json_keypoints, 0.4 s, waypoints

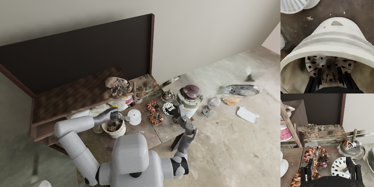R 471 -321 261, 93 28 -25, 29 -96 1, 72. L 421 185 160, 22 14 -97, -97 1 -22, 33. Camera -96 -37 1216, 62 -3 -79, -8 -100 -3
{"right": {"points": [360.3, -355.5, 291.3, 457.7, -277.2, 260.9, 485.0, -365.5, 261.5]}, "left": {"points": [394.7, 167.9, 275.3, 395.4, 184.9, 153.6, 447.3, 184.3, 165.4]}}

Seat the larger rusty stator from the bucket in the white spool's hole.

{"left": {"points": [399.4, 172.9, 245.0, 417.5, 189.4, 127.1, 437.0, 189.1, 131.7]}}
